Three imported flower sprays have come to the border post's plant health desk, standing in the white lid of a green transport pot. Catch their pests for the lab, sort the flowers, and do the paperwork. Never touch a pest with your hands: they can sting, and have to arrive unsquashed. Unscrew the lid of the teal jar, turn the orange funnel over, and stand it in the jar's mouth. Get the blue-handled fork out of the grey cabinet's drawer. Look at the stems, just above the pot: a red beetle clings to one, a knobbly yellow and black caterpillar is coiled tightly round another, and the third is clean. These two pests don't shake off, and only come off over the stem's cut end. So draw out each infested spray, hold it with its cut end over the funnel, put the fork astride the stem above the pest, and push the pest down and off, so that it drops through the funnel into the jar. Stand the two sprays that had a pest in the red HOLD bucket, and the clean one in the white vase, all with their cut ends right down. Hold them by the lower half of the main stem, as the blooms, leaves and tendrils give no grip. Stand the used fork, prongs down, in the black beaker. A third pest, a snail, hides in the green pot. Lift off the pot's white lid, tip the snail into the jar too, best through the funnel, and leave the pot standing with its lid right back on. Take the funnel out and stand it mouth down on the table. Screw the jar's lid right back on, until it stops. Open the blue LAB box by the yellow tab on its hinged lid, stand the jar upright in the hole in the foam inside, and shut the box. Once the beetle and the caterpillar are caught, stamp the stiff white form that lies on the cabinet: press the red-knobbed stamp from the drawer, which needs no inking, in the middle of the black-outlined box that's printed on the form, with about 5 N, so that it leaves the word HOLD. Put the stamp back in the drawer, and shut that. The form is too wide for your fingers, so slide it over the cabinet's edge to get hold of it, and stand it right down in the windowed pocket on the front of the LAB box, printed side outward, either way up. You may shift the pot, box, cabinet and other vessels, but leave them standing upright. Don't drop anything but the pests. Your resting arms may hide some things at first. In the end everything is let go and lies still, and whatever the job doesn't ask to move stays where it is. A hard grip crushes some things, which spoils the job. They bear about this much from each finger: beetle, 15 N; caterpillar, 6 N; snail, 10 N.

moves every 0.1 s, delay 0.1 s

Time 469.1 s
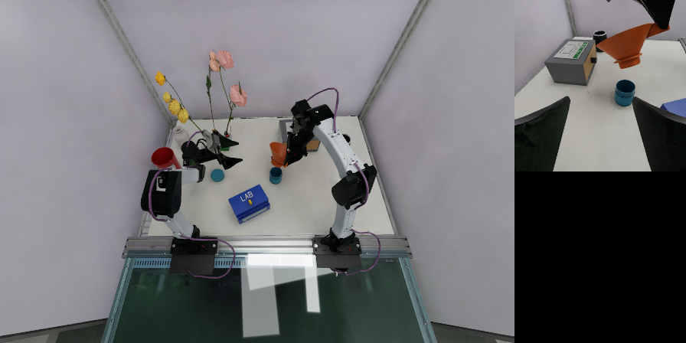C560 R526682363461592499408462508007 L479686382596493526526504404086

R511532502518460466494 L499514496496500501500
R513531504516464469493 L499514496496499501500
R514530505514468471493 L499513497496500500500
R517525507511478478493 L499509499497500500500
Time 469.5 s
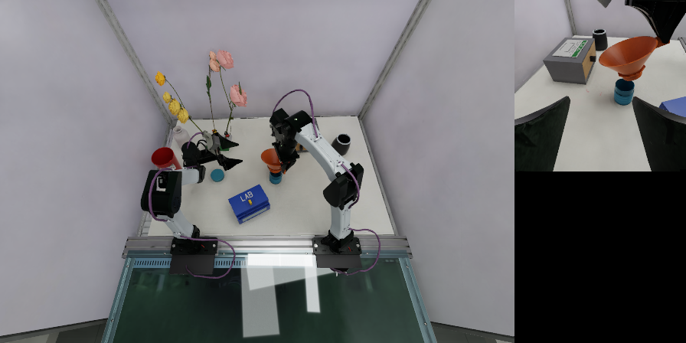C560 R524690359485599502406487468007 L479688381596494526526503404086

R517519511511487486493 L499506500
R514511512510493491494 L500505500
R511504511509496494493 L500504500
R509495510509498496493 L500504500
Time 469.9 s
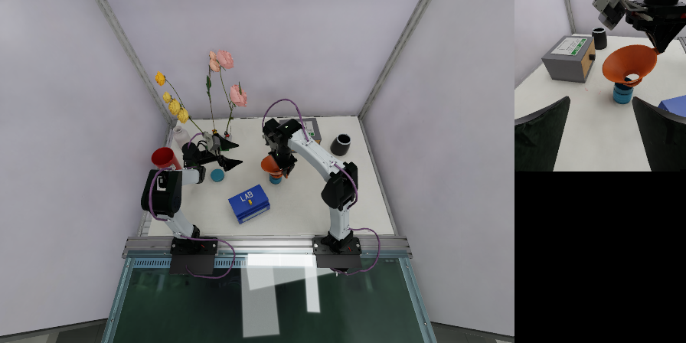C560 R526698359497600504411499454007 L479688381596494526526503404086

R508493509508499497493 L500504500
R504492503506500500493 L500504500
R500491500504500502493 L500504500
R500491499503500502493 L499504500
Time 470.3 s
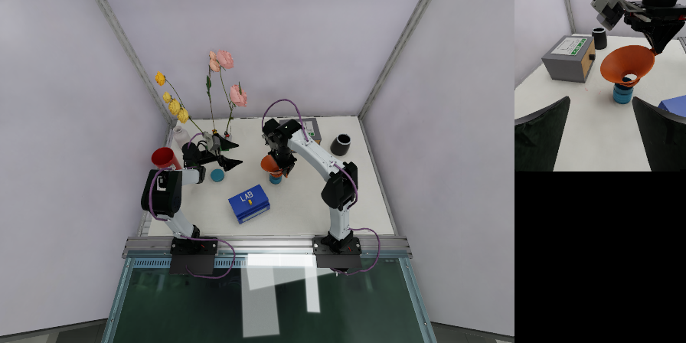C560 R526698360497600505411499454007 L479689381596494526526503404086

R502491500504500501493 L500503500
R503491500504500501493 L500502499
R503491501505500500493
R504491501505500500493
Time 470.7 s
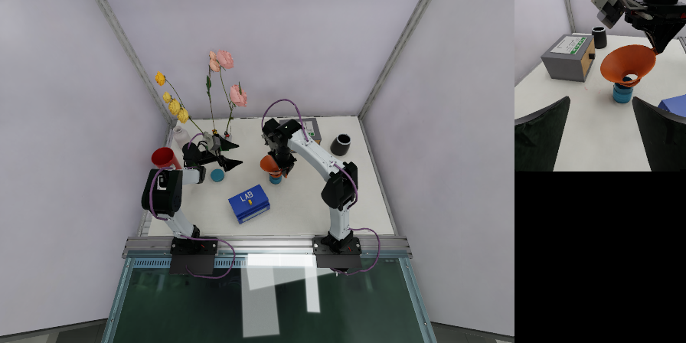C560 R526698360495600505411498454007 L479689381596494526526502403086

R504491501505501500493
R504491501505501500493
R504491501505501500493
R504491501505500500493
R504491501505500500493
R504492501504500499494
R504494501504500499493
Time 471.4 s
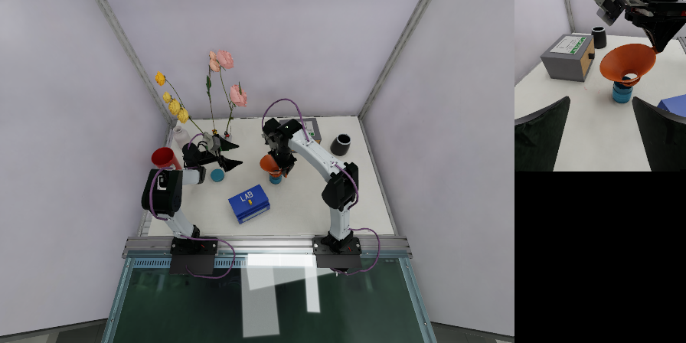C560 R526697360494600506411497454007 L479690381596494526526502403086

R504495502503501499493
R504495501503501499494
R504495501503500499493
R504495501503500499493
R504495502504500499493
R504495501503501499493
R504495501503501499493
R504495501503500499493
R504495501503500499493
R504495501503500499493
R504495501503501499494
R504495502503501499493
R504495501503501499493
R504495501503500499493
R504495501503500499493
R504495502504500499493
R504495501503501499493
R504495501503501499493
R504495501503500499493
R504495501503500499494
R504495501503500499493
R504495501503501499494
R504495501503500499493
R504495501503500499493
R504495501503500499493
R504495501503501499494
R504495501503501499493
R504495501503501499493
R504495501503500499493
R504495501503500499493
R503496501503500499493
R503496501503500499493
R503496501503500499493
R503496501
R503496501
R503496501
R503496501
R503498501
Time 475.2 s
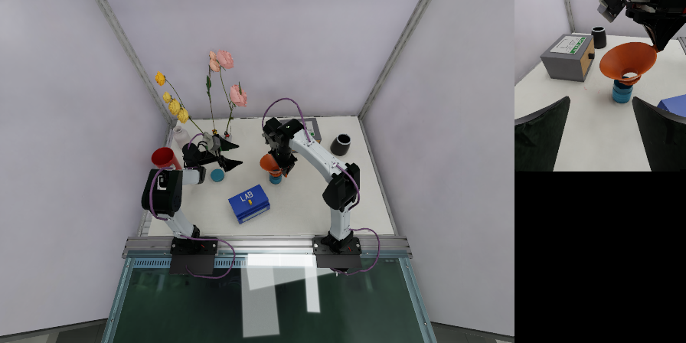C560 R526696360494600507412497453007 L479690381596494526526501403086

R502500501
R501502501
R501502501
R501502501
R503509505499503497493
R505516509498506496493
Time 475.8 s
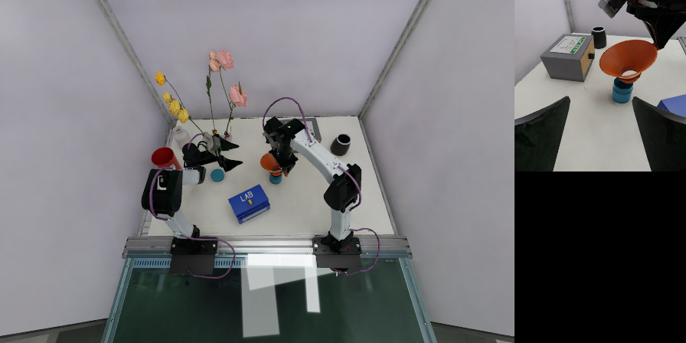C560 R526695360494599508411498454007 L479690381596494526526501403086

R505516508499505498493
R504516506500505499493
R503519505500504499493
R502517506501504500493
